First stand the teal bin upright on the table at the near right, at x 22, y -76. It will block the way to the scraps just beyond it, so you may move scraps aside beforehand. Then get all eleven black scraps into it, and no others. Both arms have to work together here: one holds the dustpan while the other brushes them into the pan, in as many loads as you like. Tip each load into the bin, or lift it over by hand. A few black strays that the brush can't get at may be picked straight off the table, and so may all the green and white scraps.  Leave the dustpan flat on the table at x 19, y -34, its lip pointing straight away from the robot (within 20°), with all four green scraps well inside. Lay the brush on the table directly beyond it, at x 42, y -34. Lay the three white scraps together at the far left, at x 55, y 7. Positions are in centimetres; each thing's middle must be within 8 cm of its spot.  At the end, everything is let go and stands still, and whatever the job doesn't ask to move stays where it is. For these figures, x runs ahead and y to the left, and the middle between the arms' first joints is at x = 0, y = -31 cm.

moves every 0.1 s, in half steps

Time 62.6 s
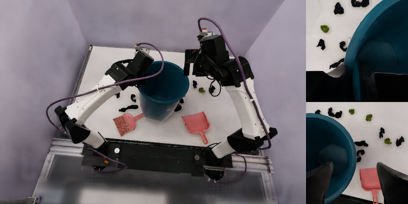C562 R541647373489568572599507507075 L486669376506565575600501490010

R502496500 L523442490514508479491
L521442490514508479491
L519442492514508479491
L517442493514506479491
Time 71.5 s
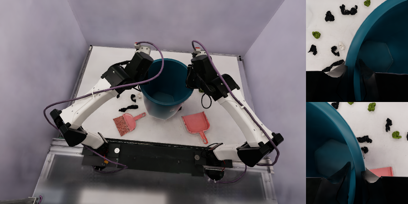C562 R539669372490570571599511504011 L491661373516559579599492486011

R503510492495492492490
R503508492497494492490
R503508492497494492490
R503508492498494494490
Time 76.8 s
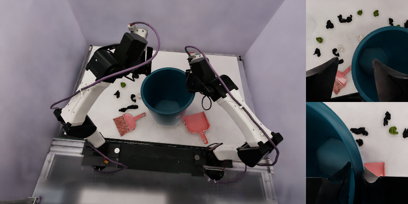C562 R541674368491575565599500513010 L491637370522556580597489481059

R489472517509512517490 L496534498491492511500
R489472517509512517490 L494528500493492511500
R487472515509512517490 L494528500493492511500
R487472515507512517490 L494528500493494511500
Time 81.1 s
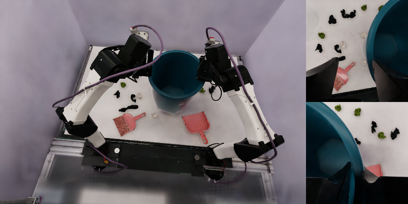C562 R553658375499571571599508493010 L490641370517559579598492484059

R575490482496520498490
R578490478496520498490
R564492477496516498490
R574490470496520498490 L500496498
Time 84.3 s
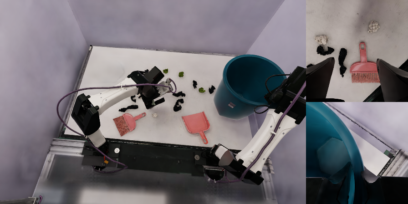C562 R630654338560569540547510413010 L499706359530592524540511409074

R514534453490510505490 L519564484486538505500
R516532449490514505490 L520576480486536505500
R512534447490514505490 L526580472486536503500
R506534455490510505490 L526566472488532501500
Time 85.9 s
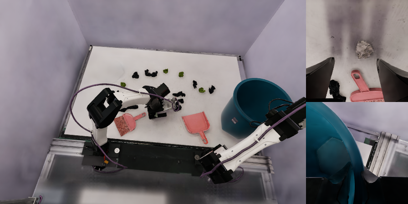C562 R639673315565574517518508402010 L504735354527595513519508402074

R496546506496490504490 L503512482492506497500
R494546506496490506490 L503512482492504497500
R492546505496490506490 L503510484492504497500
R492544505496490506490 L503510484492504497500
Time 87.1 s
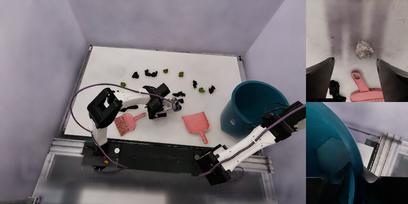C562 R640679315566573518518508402010 L504735354527596513519508402074

R488530503494492506491 L503510482492504497500
R488530501494492506490 L503510482492504497500
R488528501494492506490 L503510484492504497500
R490528499495492508490 L503510484492504497500
R490528501495492508490 L503510482492506497500
R490528501495492508490 L503510482492504497500
R488528501495492508490 L503510484492504497500
R488528503495492508490 L503510484492504497500
R488528503495492508490 L503510482492506497500
R490528501495492508490 L503510484492504497500
R490528501495492508490 L503510484492504497500
R490528501495492508490 L503500482492504497482
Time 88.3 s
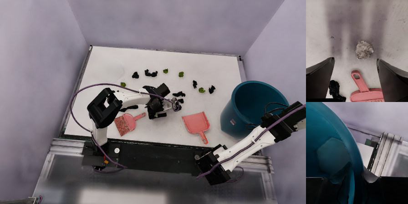C562 R640679315566573519518508402010 L504735354527596513519508402072

R488528501495492508490 L503488482492504497482
R488528501495492508491 L509474481492504497487
R488528501495492508491 L514460479492506497500
R488528503495492508491 L524468480492504495500
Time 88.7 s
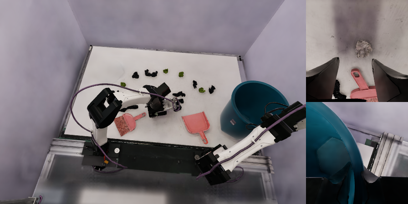C562 R640679315566573519518508402010 L505733354526596513518508402057

R488528503495492508490 L526484478492504495500
R490528501494492506490 L516498477490502497500
R490526501494492506490 L508510477490502499500
R490524501496492506490 L507516481490502499500
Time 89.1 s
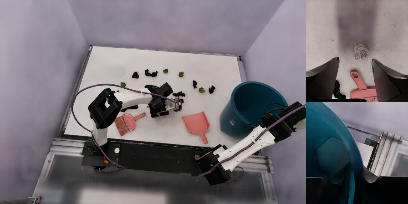C562 R639680315565573518519508402010 L507732353527595513517508402057

R490520501496492506490 L507520483492502497500
R490520501496494506491 L509522483492502497500
R492520501496494506490 L511520483492502497500
R492520501496494504490 L507524483492502497500
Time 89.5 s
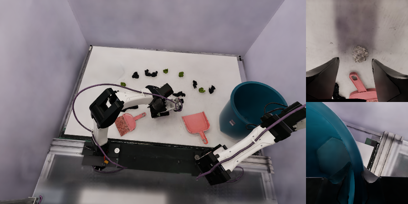C562 R639680315565574519519508402010 L508733353527596512517508402057

R492520501496494504490 L505526484492502497500
R492520501496494504490 L503520484492502497500
R492520501496494504490 L503516484492502497500
R492518501496494504491 L501514484492502497500
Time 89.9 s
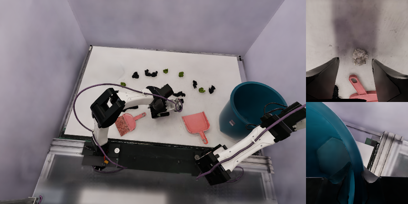C562 R639681315565574519520508402010 L509735353527595512518508402057

R492516501496496504491 L501514484492502497500
R494510500 L501514482492502497500
R494508500 L501514482492502497500
R496508498 L499512482492502497500
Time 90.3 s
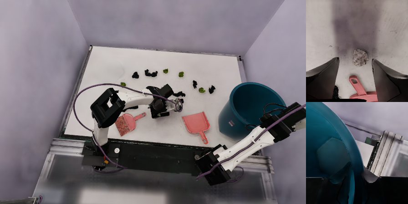C562 R639682315564574519520507402010 L509735353527595513518508402057

R496508498 L499512482492502497500
R496508498 L499512482492504499500
R496508498 L501510482492504497500
R496508498 L501510482492502497500
R496508498 L501510482492502497500
R496508498 L501510482492504497500
R496508498 L501510482492504499500
R496508498 L501510482492504499500
R496508498 L500512480490504497500
R496508498 L500514476488504497500
R496506498 L500516472488504495500
R496506498 L499520468486506495500
R496506496 L500518470486506495500
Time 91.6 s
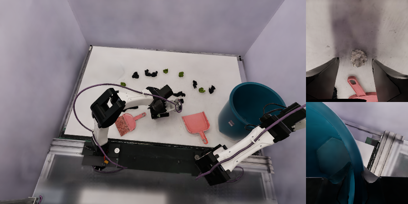C562 R639682315564574519520508402010 L508736352527596511517507402057

R496506496 L502512474486504495500
R496506498 L505508482490504495500
R496506498 L505504488494502496500
R496506496 L503502490496502496500
R496506496 L504500494
R496506496 L504500494
R496506498 L504502494
R496506498 L504502494
R496506496 L504502494
R496506496 L504500494
R496506498 L504502494
R496506498 L504502494
R498506496 L504502494
R496506496 L504502494
R496506498 L504500494
R496506498 L504502494
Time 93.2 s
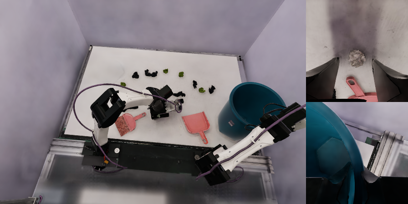C562 R639682315564574519520508402010 L508736352528596510517506402057

R496506496 L504502494
R498506496 L502502494
R496506498 L502500496
R496506498 L502500496
R498506496 L502502494
R498506496 L502502494
R496506496 L502502494
R496506498 L502502494
R498506496 L502502496
R498506496 L500502496
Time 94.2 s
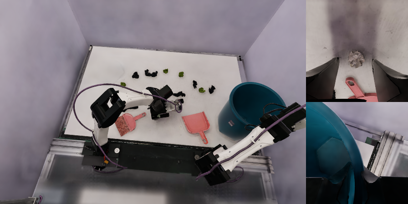C562 R639682316564574519521508402010 L509736351529595509517505402057

R496506496 L500502496
R496506496
R496506496 L498502496500500502494
R498506496 L498502498500500502494
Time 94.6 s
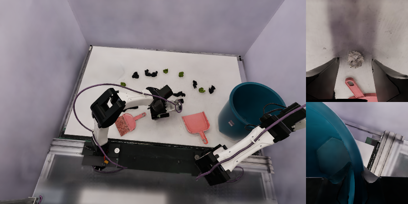C562 R639682316564574519521508402010 L509736351529595509517504402056

R498506496 L498500498500500502488
R498506498 L498500498500500502488
R496506498 L498502498500500500488
R498506496 L498502498500500500488
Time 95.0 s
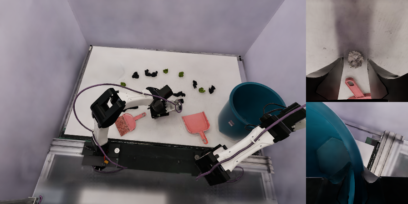C562 R639682316564574519521508402010 L509736351529595509517504402038

R498506496 L498502498500500502488
R498506498 L496502498498500502488
R496506498 L496502498498500502491
R496506496 L496502496498500502494
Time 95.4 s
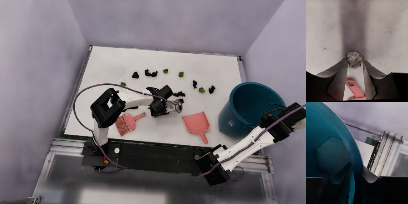C562 R639682316564574519521508402010 L509736351529595509517504402024

R498506496 L496502496
R498506496 L496502498
R498506498 L496502498
R498506496 L496502496
R498506496 L496502496
R498506498 L496502496
R498506496 L496502496
R498506496 L496502496
R498506498 L496502496
R498506496 L496502498498500502495
R498506496 L496502498498500502495
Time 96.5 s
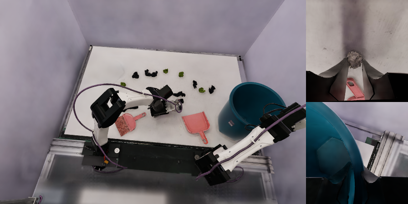C562 R639682315564574519521508402010 L509736351529595509517504402020

R498506496 L498502496500500502495
R498506496 L498500498500500502495
R498506496 L498500498500500500495
R498506498 L498500498500500502495
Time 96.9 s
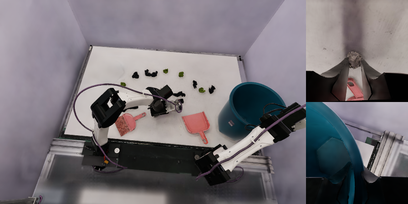C562 R639682316564574519521508402010 L509736351529595509517504402018

R498506498 L496500498500500502508
R496506498
R496506498
R498506498
R498506498
R498506496
R498506496
R498506498
R496506498
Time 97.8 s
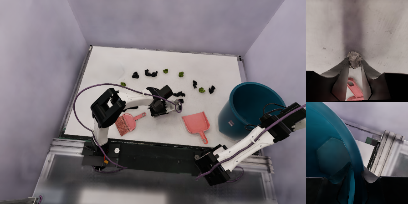C562 R639682316564574519521508402010 L509736351529595509517504402018

R496506498
R498506498
R498506498
R498506496
R498504496498500502540 L500492500
R498506498498498504540 L500484500
R498506498498500504540 L500460500
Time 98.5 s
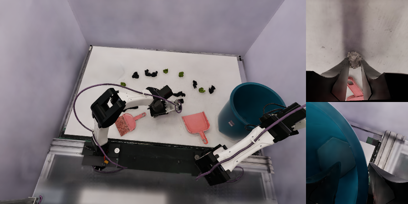C562 R638682316564574521522509403048 L508736350527596508517504402018

R498504496496500502511 L500436504
R500504494496500502507 L491412519502496494500
R500504494 L482396532505492492500
R500504494 L478408530505492492500
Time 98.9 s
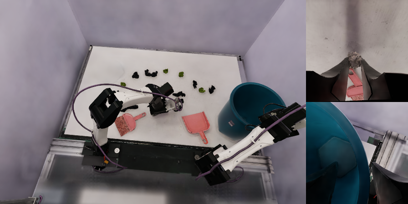C562 R638682317563574522522509403057 L507729351526596508518503402018

R499504492 L461424545505486492500
R499502492 L448442556505482492500
R499502492 L439454563503480492500
R497492490494502500500 L435458569505478492500
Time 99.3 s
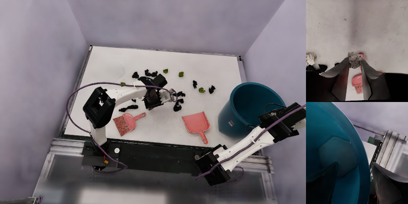C562 R638682317563574522522510403057 L499724359525596511528504404018

R495482490 L437462569507478489500
R495474488 L439468569507480489500
R495472488 L454472554507484489500
R491460487 L454474556507484487500
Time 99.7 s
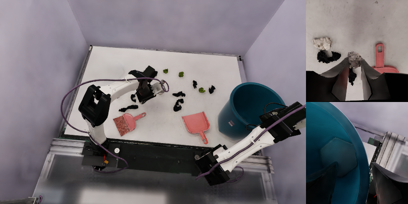C562 R638679317564573523522510403057 L489722368524596515540505408018

R487454485494502502500 L452474558507484487500
R485446485494502502500 L443474567509482487500
R485456485494502502500 L455474560509484487500
R483462483492502505500 L457474562511484487500
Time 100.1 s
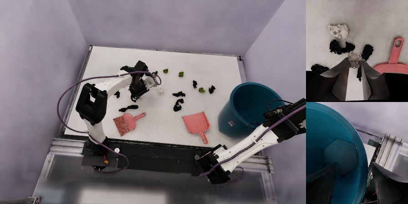C562 R637671316565572523523511403057 L479722375522596518549505413018

R481464483493502507500 L459474565511484487500
R481454483493502507500 L450474578511482485500
R485464485492502505500 L460474573513484487500
R483472485492502505513 L458482576511484487500
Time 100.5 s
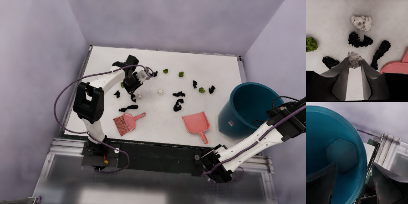C562 R636665316565572523523511403058 L470720383523595523559506419018

R483482485492500505513 L458490572509484489500
R485478485492500503510 L450492582509482489500
R489480485492500501500 L456490572509484489500
R489480487492494499500 L454488574509484489500
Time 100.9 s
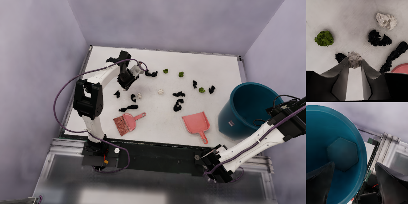C562 R635662316565572524524510403070 L462720391521594526567506426018

R491484489490488497500 L454488574509484489500
R491482489488484497500 L447488585509482489500
R493482491490486497500 L453490568509484491500
R488480499490480495500 L449490564507482491500
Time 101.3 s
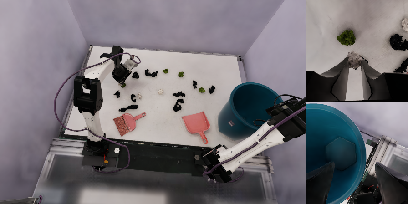C562 R634660316565571526530507405070 L453720401520593530574506433018

R485482507490476495500 L449490564507482491500
R479480514487470493500 L442486579507480491500
R481482510490474495500 L447490564507482491500
R472484524492472497500 L445494559505480492500
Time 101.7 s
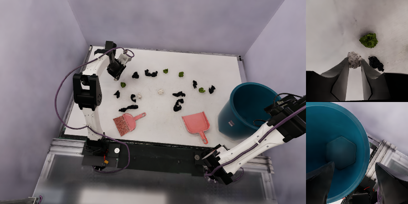C562 R632657318564570532541504409070 L445720410518592535579507440018

R463490535492472499500 L446494556503480490500
R454492552492468499500 L439490571505476490500
R465494535492478499500 L447490560505478490500
R467494535494484498500 L444496553503478490500
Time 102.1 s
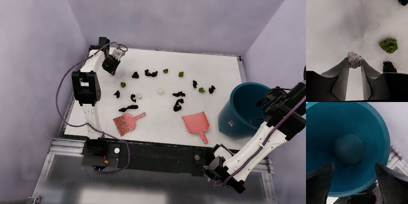C562 R625657328557570544560502420070 L436720419515591538585507448018

R465494541496486500500 L446498550503480490500
R454492556498480500500 L443498563505478490500
R467492541498488500500 L452500550503482492500
R473492540498490498500 L455512540501484492500
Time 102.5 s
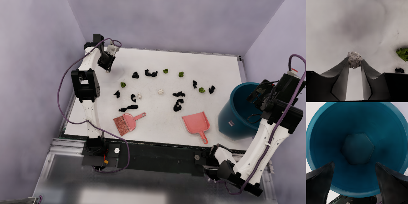C562 R616658338548571551571501430070 L428721427513591540589506456018

R472488546500490498500 L463518533501488492500
R463488561500482498500 L461524539503488492500
R472482548504488498500 L467520535503490492500
R476482550504488496500 L472524528504492494500
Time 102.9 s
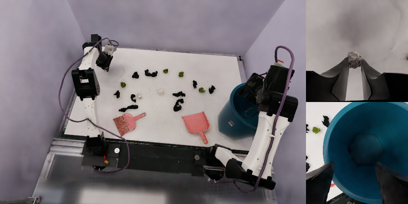C562 R609659347541573554580501440070 L424726431512591539591505460018

R472480556506486496500 L480526524506494494500
R462480571506480496500 L484530523506496494500
R473482558504486496500 L486524525507496493500
R473482558504486496500 L486528523507496493500
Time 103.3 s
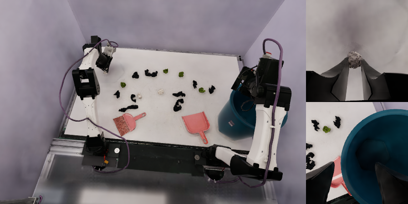C562 R603659356534573559586500450070 L423729431512591539592505460018

R469480561506484496500 L485528519507496493500
R460478571506476496500 L487526519507498493500
R469480559506482496500 L489522519507498493500
R469482561504478498500 L489516519508498495500
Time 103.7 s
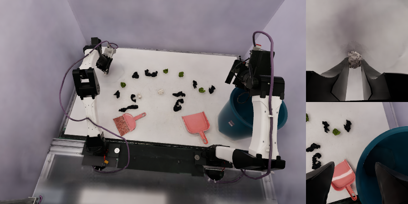C562 R596659366527573563592501460070 L422732432512591539592504461018

R463482563504476496500 L491514517508498495500
R452478576506468496500 L491514515508498495500
R459482561504474496500 L491510515508498495500
R459484563504472496500 L491506515508498495500
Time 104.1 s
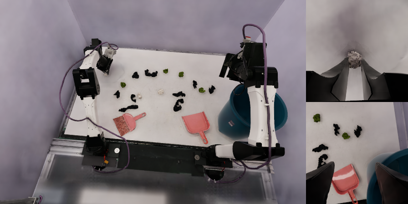C562 R589659376518573566596501472070 L422734432512591539592504460018

R459482563504472496500 L491502517508498495500
R450478574506466496500 L491500517508498495500
R459484561504472496500 L491500515508498495500
R459496561502472496500 L491500515508498495500
